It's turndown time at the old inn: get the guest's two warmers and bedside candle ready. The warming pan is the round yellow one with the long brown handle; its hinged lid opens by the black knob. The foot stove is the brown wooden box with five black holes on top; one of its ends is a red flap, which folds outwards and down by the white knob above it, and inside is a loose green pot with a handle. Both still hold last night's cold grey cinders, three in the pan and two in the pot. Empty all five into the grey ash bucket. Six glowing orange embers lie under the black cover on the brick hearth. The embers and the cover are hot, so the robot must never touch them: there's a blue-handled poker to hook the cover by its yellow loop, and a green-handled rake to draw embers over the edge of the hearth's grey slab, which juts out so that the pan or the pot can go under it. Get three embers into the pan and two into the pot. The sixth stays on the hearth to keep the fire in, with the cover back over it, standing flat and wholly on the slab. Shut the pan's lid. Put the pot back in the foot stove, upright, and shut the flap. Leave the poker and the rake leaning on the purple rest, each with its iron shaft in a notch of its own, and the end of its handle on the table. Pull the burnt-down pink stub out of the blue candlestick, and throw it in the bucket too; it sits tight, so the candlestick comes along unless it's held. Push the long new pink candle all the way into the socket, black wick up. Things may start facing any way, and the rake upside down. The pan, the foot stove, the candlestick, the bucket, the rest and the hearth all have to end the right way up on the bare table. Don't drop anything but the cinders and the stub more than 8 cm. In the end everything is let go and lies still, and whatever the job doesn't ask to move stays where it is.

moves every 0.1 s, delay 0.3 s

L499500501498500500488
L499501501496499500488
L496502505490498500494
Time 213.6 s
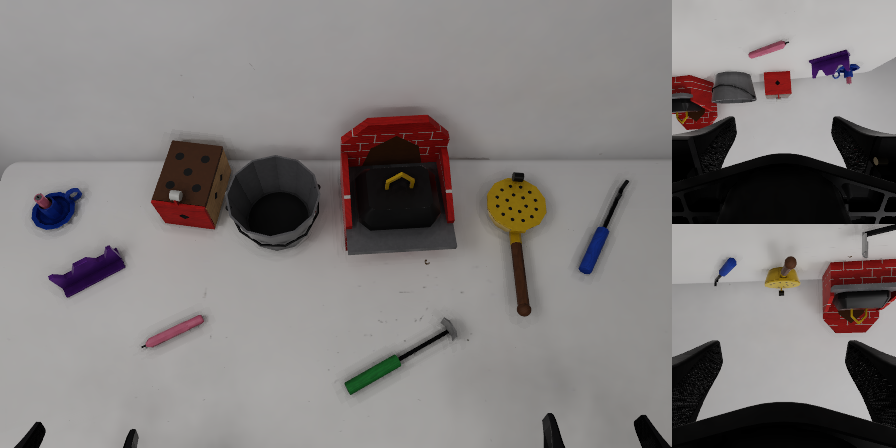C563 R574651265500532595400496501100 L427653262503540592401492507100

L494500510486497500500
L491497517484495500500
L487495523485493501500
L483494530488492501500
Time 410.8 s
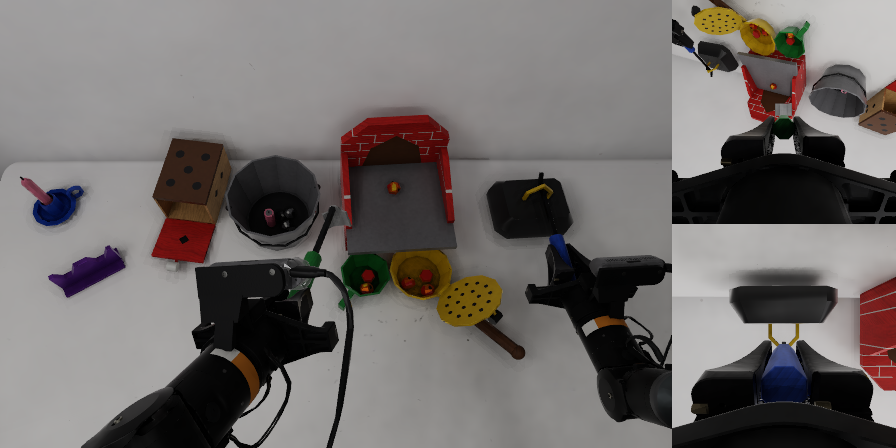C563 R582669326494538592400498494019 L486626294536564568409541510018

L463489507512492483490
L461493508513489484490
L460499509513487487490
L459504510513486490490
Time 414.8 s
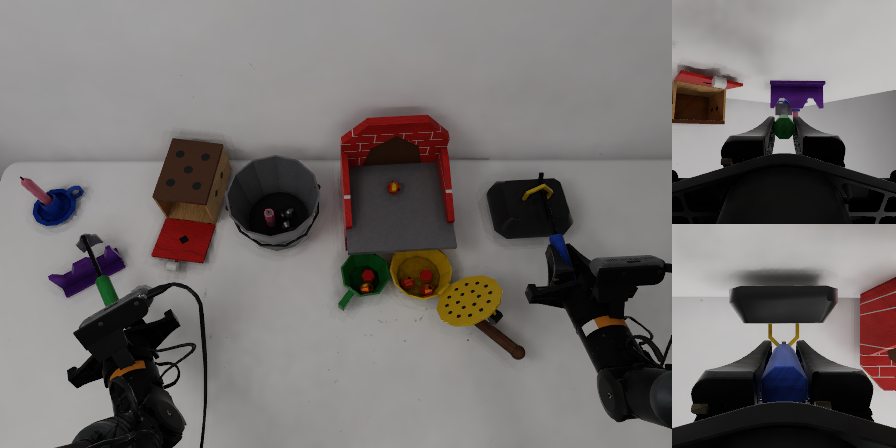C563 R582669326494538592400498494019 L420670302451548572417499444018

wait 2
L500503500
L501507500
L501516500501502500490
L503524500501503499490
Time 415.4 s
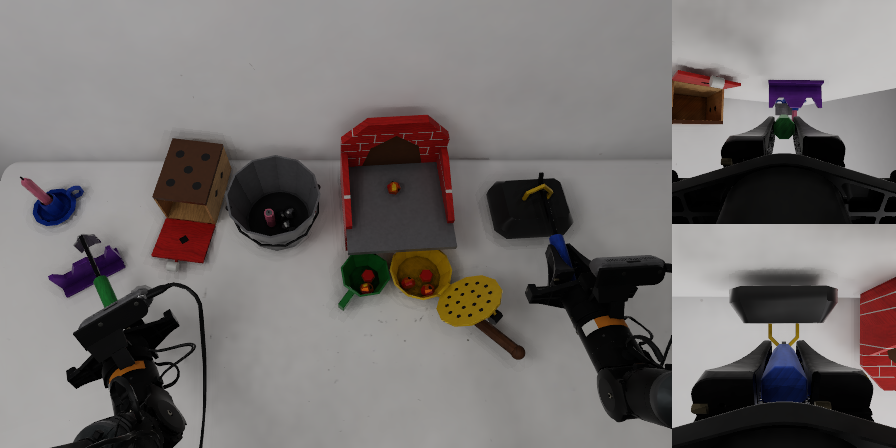C563 R582669326494538592400498494019 L419671302451548572417498444018

L503527500501504499490
L502526498500503499490
L501518497
L500515497
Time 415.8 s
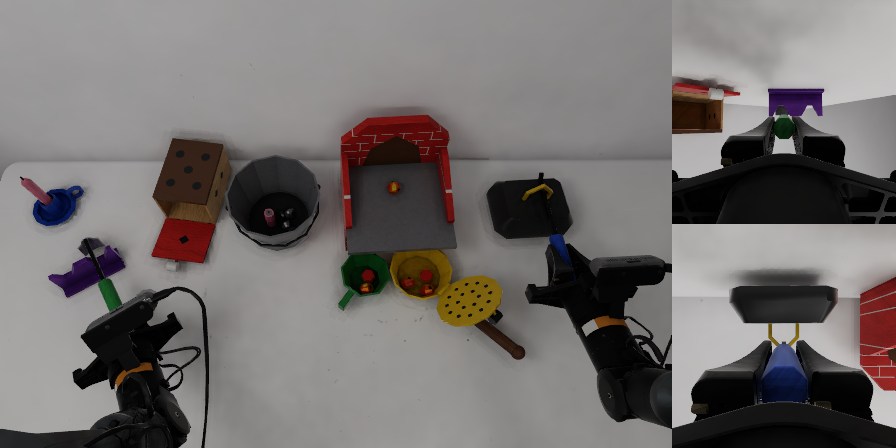C563 R582669326494538592400498494019 L420677302451548573416498445018

L500516496
L500517495
L501516494497501498490
L502518494496500498490
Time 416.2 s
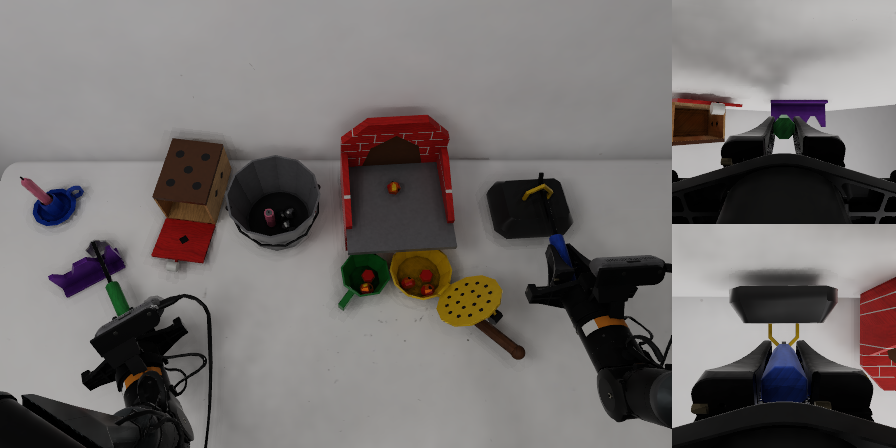C563 R582669326494538592400498494019 L419681303451545575416499446018

L502519493495500498490
L502521493495500497490
L502521494494501497490
L502520493494500496490
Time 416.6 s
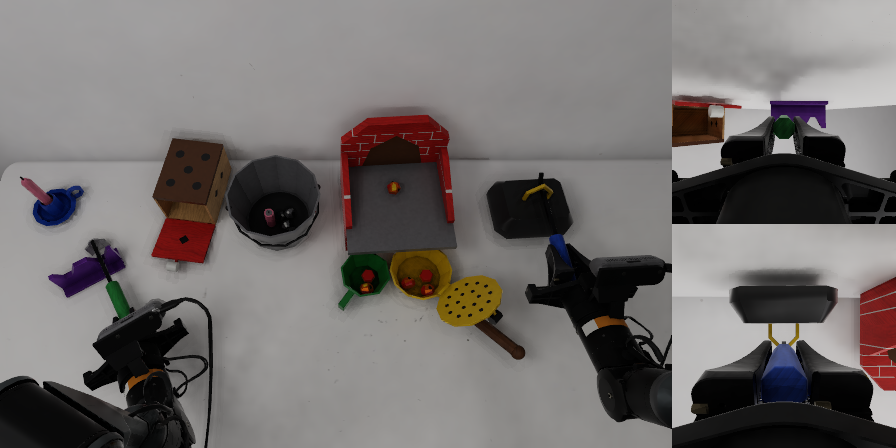C563 R582669326494538592400498494019 L419682303451543576416499446019

L502520493494500497490
L502518493494500496490
L502517493494500497490
L502516493493501497490
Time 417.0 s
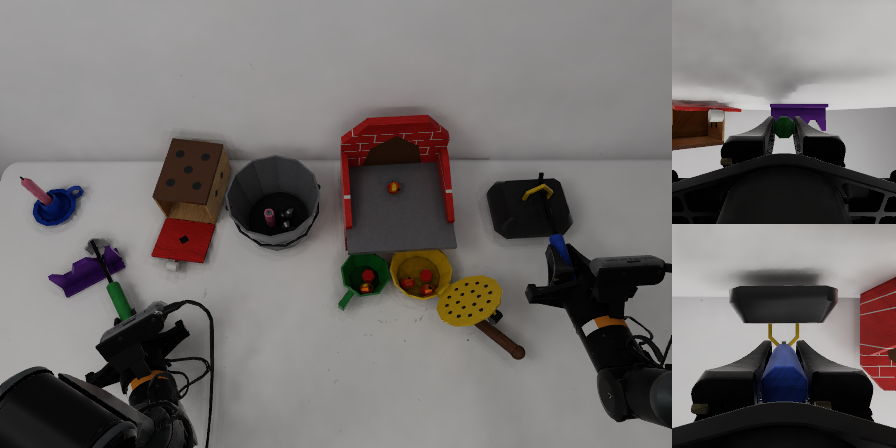C563 R582669326494538592400498494019 L419683303451542576416499446019

L502516493493501497490
L502516493493500497514
L502514493494500497513
L501511494495501498511
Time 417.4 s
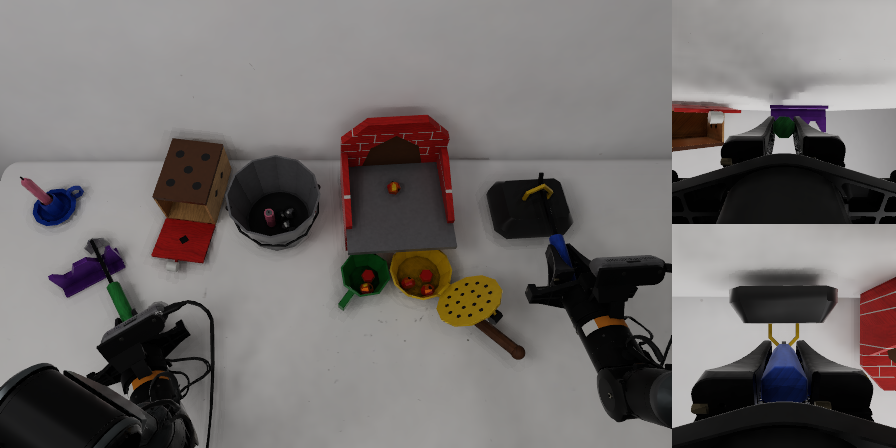C563 R582669326494538592400498494019 L419684303451542576416500446019

L500498500
L499492503503500501500
L498492503503499501500
L497493502503499501500
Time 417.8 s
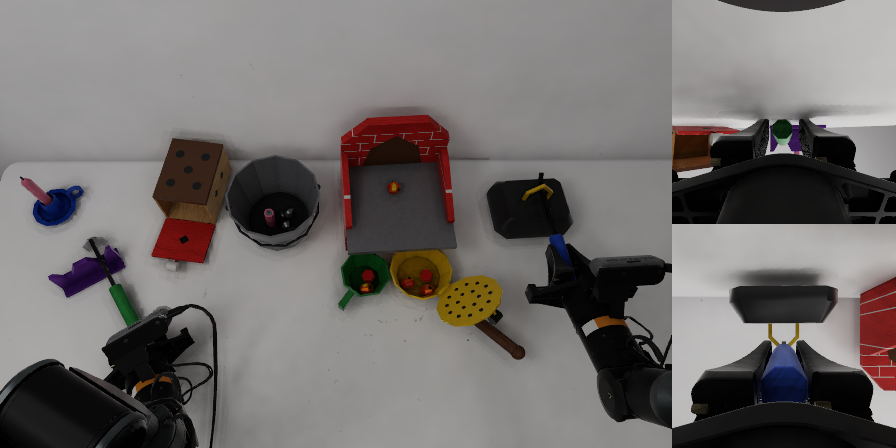C563 R582669326494538592400498494019 L420690301453551573415499447031

L498493502503499501500
L498495501
L498497500
hold
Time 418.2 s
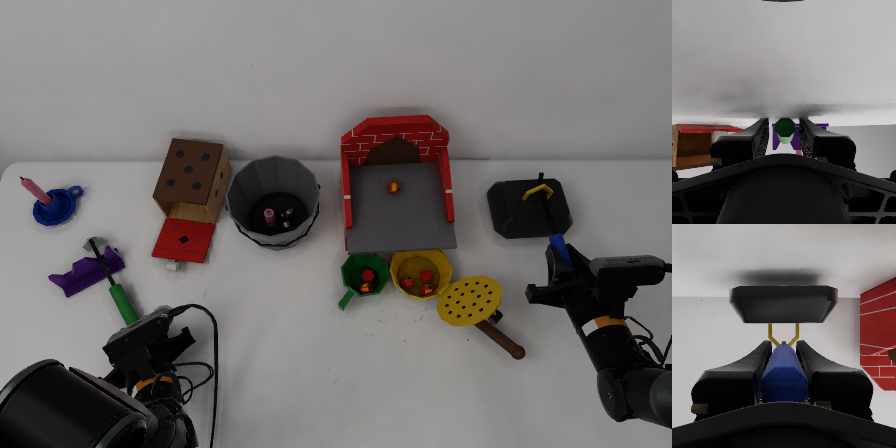C563 R582669326494538592400498494019 L420689302453549574415499447031

hold
hold
hold
R498496500 L501497499
